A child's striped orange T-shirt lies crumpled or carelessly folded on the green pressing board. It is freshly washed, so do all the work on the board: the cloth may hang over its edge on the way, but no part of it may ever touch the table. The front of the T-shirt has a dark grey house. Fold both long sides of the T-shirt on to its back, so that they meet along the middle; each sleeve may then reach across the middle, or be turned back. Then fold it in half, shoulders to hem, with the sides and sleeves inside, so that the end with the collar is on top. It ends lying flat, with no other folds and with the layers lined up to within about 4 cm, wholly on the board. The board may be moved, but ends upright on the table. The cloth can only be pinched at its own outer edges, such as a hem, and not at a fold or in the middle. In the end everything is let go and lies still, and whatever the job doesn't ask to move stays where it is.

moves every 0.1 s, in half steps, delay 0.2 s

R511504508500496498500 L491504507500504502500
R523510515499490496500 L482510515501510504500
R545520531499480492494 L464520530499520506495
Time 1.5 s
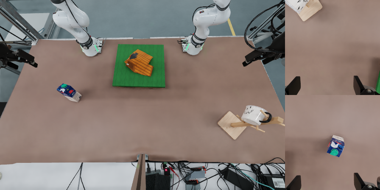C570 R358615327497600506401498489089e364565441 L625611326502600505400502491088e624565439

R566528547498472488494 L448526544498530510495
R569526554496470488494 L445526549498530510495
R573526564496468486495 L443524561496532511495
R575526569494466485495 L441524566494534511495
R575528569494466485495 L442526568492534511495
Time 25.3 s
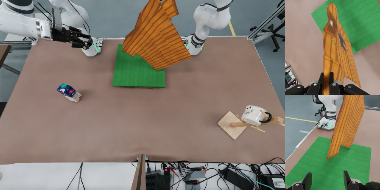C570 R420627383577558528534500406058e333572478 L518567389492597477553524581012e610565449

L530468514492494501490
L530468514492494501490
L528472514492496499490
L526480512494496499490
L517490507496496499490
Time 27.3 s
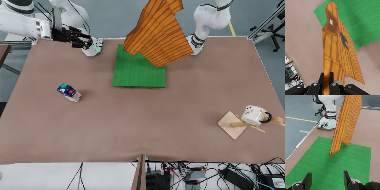C570 R420627383577558528534500406058e333572478 L522563391492596474551527582012e612564452

hold
hold
hold
hold
hold
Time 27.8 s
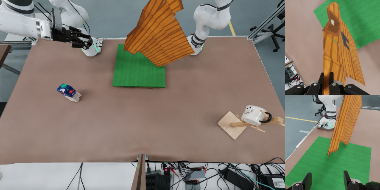C570 R420627383577558528534500406058e333572478 L522563391492596474551526582012e612564452

hold
hold
hold
hold
hold
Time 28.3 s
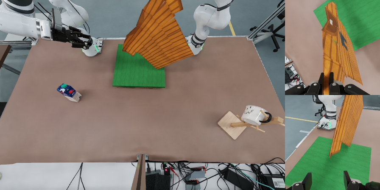C570 R420627383577558528534500406058e333572478 L522563391492596474551526582012e612564452

hold
hold
hold
hold
hold
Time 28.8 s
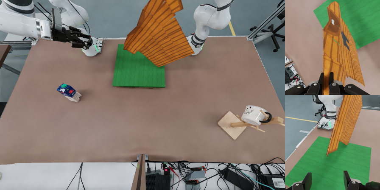C570 R420627383577558528534500406058e333572478 L522563391492596474551526582012e612564452

hold
hold
hold
hold
hold
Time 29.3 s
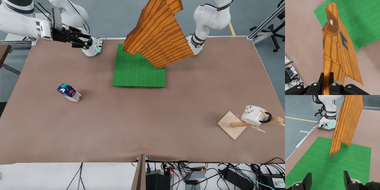C570 R420627383577558528534500406058e333572478 L522563391492596474551526582012e612564452

hold
hold
hold
hold
hold
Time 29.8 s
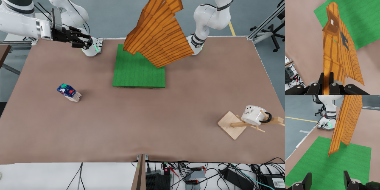C570 R420627383577558528534500406058e333572478 L522563391492596474551527582012e612564452

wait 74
R511506506500504500500
R520512511500508500500
R540528526498516500505
R561542543498522502505
R560540547498522500505
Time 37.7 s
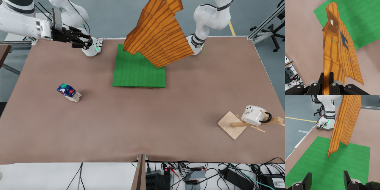C570 R422628383577559525532500405058e333573480 L522563391492596474551526582012e612564452

R561546555498526498500
R559548554497530496500
R556550550497532496500
R557556552500532502505
R557560552503532506505
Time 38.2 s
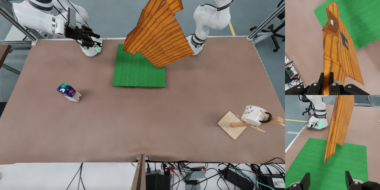C570 R435634391579559514518498402063e331578488 L522563391492596474551526582012e612564452

R554558546503532508505
R554560538504528512500
R551558531506522513500
R548554525508518513500e535488507
R535542515507512509500e535486503
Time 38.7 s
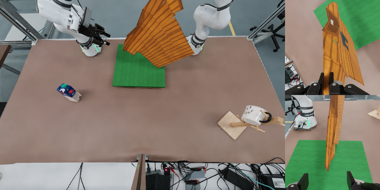C570 R447643399577564501501500400068e330582496 L522563391492596474551526582012e612564452

R531542503505508505500
R527542494505506503500
R527544490505504503500
R525546492
R525544492
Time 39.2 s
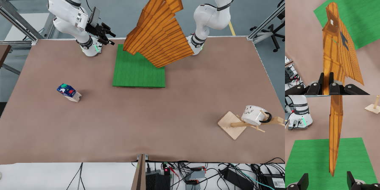C570 R452646402575566497495501400068e333581497 L522563391492596474551526582012e612564452

R523538492
R523534492e539472478
R525530490498498500500e541472479
R525530490
R518526487
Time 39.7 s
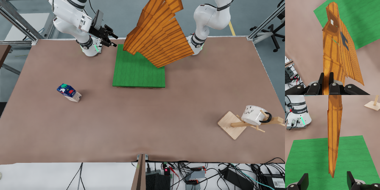C570 R455649402575566498494503400068e334579494 L522563391492596474551526582012e612564452

R514524488
R510520486
R510518486
R510518488
R510520488
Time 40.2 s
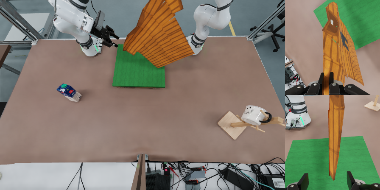C570 R457650402575566497494502400068e336578493 L522563391492596474551526582012e612564452

R508520489
R504516487
R500510490
R499502494
hold
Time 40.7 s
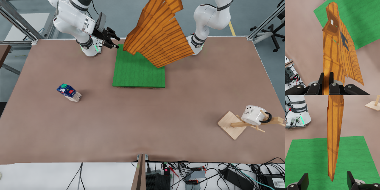C570 R458653401574567498495502400068e338576491 L522563391492596474551526582012e612564452

R499494504
R497494507
R497496507
R497496507
R497496507
R497496507
R497496507
R497496507
R497498505
R495500505
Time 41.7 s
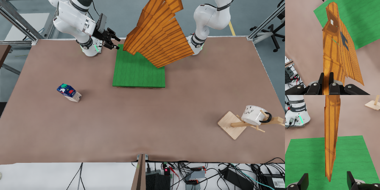C570 R458653400575567497495501400068e340575491 L522563391492596474551526582012e612564452

R494504503
R494506503
R496506501
R498502500
hold
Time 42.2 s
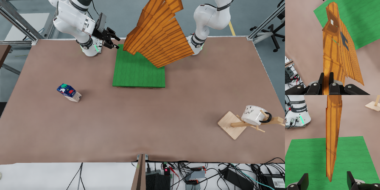C570 R458653401575567498496501400068e339576491 L522563391492596474551526582012e612564452

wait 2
R504502497505498495500
R507504495511494490500
R515508490517484479500
R522514483520476471500
R531526475524472470500
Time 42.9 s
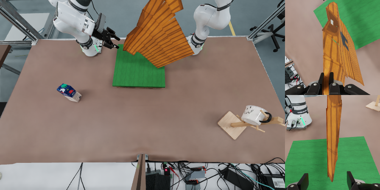C570 R458652401578563501497506400068e339574489 L522563391492596474551526582012e612564452

R540534470524472472500
R550536470518480483491
R554538469509488493491
R551536476504492501492
R546528485500494502500
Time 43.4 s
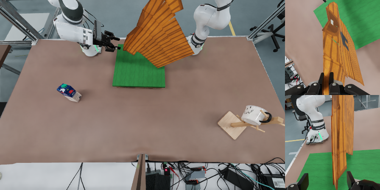C570 R461654400586546519512518402059e342569477 L522563391492596474551526582012e612564452

R536522486
R532522487498496502495
R530524487498498502495
R532526487496498503495
R528528488
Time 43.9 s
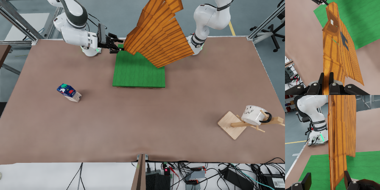C570 R465655401586545522514520403055e347566470 L522563391492596474551526582012e612564452

R524528484497498505475
R522526483497498505475
R519524481495498505475
R519524481495498505492
R517524481495498505500
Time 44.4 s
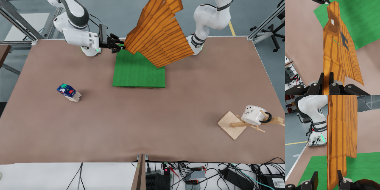C570 R466656401587545522514520403029e348566469 L522563391492596474551526582012e612564452

R516524483
R512522488
R507518493
R502510498
hold
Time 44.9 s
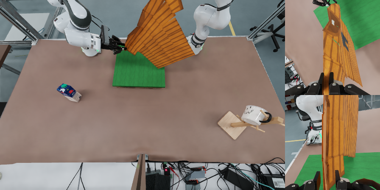C570 R469658399585547522515518403029e351565466 L522563391492596474551526582012e612564452

R496496503
R494492503500502500494
R494492503500502500494
R495492505500502500494
R495492505
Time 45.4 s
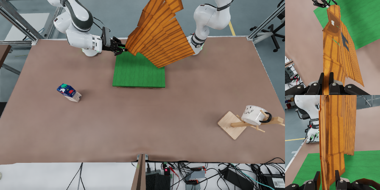C570 R469660399585548522515518403023e352565464 L522563391492596474551526582012e612564452

R495492505
R495494505
R495496505
R495500505
R495504505
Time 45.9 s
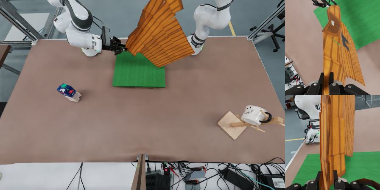C570 R469658398585547521515517403023e352565465 L522563391492596474551526582012e612564452

R495506505
R496504503502500500477
R498502500502500500477
R500500498500500500478
R500498498500500500487
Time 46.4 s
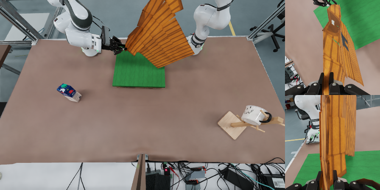C570 R469659399585548522514518403012e351565466 L522563391492596474551526582012e612564452

R500498498500500500487
R500498498500500500487
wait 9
R497490492500500502490 L505498493
R490482487499500506490 L508498485500496502490
R477462471498500514490 L519498469505492505490
R467444458497500523490 L529498453507488507490
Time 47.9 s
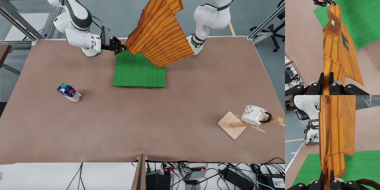C570 R468658399585548521513519403012e350565467 L522563390492596474551527582012e612564451

R472442460497500521490 L527498453507488507490
R471436456497502521490 L527500451508488511490
R467438457497500523490 L525500452508488515490
R462438451498500527490 L526502447509488517490
R472452460497500523490 L524502458508490513490
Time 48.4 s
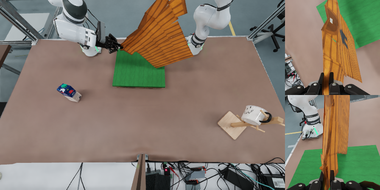C570 R462648391579559518509519402012e348566471 L527563382491597476544526586012e613564450

R473452456497500523490 L528508455508490513490
R470452452498500527490 L526514456508488515490
R467446444497500531490 L528518447507486517490
R474454451498500525490 L526520458506488513490
R477454445498498525490 L528526457508488513490
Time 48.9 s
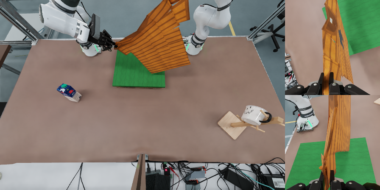C570 R455637383569570515504517402012e349567474 L530563373484597480535524590012e614564448

R474460439498498529490 L530530459508488515490
R473456429499498533490 L531534453511486517490
R482468436500498528490 L531530463508488513490
R485468429500496528490 L530536461508488513490
R484470422499496533490 L528540459510488515490
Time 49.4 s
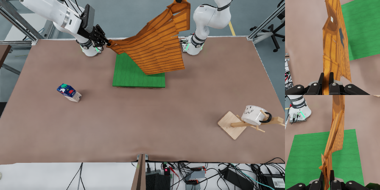C570 R449625375559580511499514401012e352566473 L533567362479596484526521594012e615564446

R479464414498496537490 L529548453511486517490
R489474427498498529490 L527540463510490515490
R490472421499498531490 L524548460510490515490
R487474415499496535490 L522554456513488516490
R482468408498496539490 L518562449513488518490
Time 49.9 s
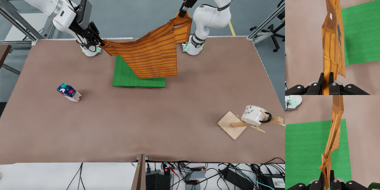C570 R444617365545589507496510401012e358564465 L536573354473596489519517597012e617564445

R485466401498496539490 L517572441515488520490
R488470397496496539490 L513578437517488520490
R492476398498496537490 L511578440517488520490
R499488417498496529490 L507560454513490516490
R501494425500496526490 L506550463510492515490
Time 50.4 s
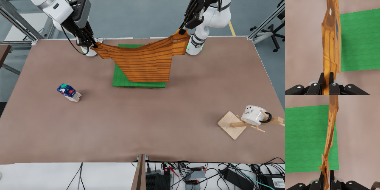C570 R439608353525597502494504400012e365564454 L537585343465594495510509599012e618565442

R500498433500496524490 L506540471508494513490
R499498439501496522490 L506536475508494513490
R502500445501496520490 L509534476506494511490
R503504451500496516490 L509530478506494511490
R503508457502496514490 L509524482506496511490
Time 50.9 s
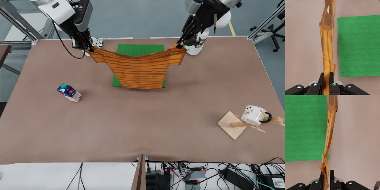C570 R438604344513599500494501400012e371565444 L536593336461592499507504600012e617565438

R504510461502496514490 L510520486505496509490
R502512463502496514490 L510518486504496510490
R505512465502496514490 L508518487504496510490
R507514465502496514490 L508520487504496510490
R507514469502496512490 L511516490503496508490
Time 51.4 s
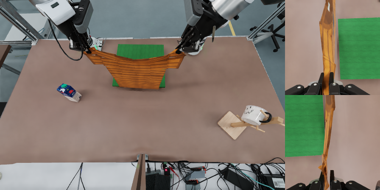C570 R437603340508600499495499400012e373566439 L536597334459591501505501600012e617566437

R508518472504496510490 L511512492501496508490
R509518476503496508490 L512506496501496508490
R507520479503496508490 L510504498501498508490
R507520481503496506490 L512504498501498506490
R507520483503496506490 L512504498501498506490
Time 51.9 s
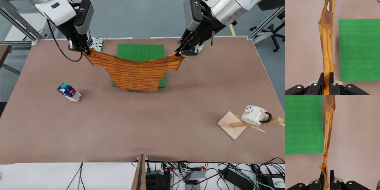C570 R437602338506600498495499400012e375567436 L536598333458591502504500600012e617566436

R508520485503496506490 L512504500
R508516487503496504490 L509502503
R507508493 L507498507
L504496510
R496496503 L504494510
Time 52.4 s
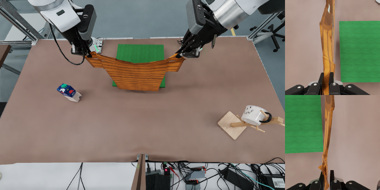C570 R438605336503600500495500400012e377568434 L537600331455589502504499600012e617566436

R494494503 L503496508
R492496503 L501498504
R493498505
R493500505
R495500505 L497502496
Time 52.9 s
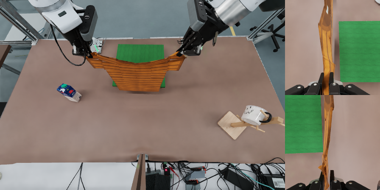C570 R439604336503600500496500400012e377568432 L538599333455589502504500600012e618566438

R495500505
R497502505
R497502505
R499504504
R499506504
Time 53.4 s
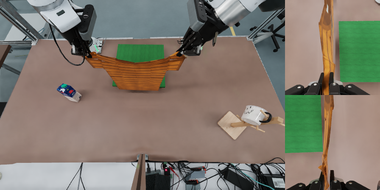C570 R438604336503600500497500400012e377568433 L538599333455589502503500600012e618566438

R501506504
R500504502
hold
hold
R504498497
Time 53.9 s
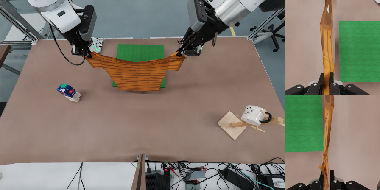C570 R438605337503600500497500400012e377568433 L538599333455589502503500600012e618566438

R504500497
R504500497
hold
hold
hold
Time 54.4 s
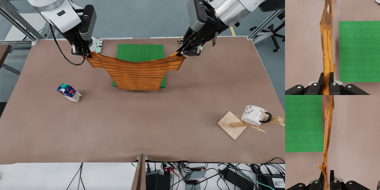C570 R438604336503600500497500400012e377568433 L538599333455589502503500600012e618566438

hold
hold
hold
hold
hold
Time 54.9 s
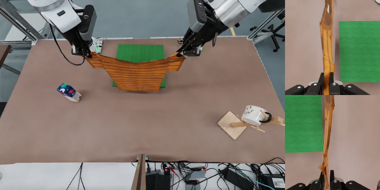C570 R438604336503600500497500400012e377568433 L538599332455589502503500600012e617566437

hold
hold
hold
hold
hold
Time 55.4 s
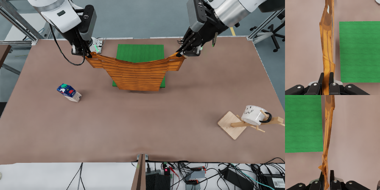C570 R438604336503600500497500400012e377568433 L537599332455589502504500600012e617566437

hold
hold
hold
hold
hold
hold
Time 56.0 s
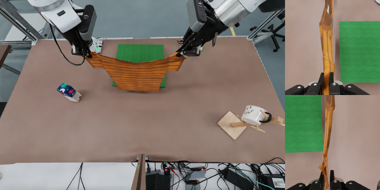C570 R438604336503600500497500400012e377568433 L537599332455589502504500600012e617566437

hold
hold
hold
hold
hold
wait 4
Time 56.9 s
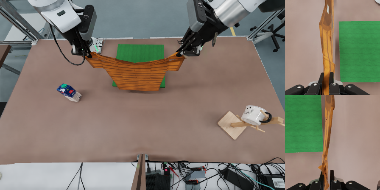C570 R438604336503600500497500400012e377568433 L537599332455589502504500600012e617566437

hold
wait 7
R500510500 L502512500
R500522500 L502524500
R501546506 L501548506
R500566512 L502572512
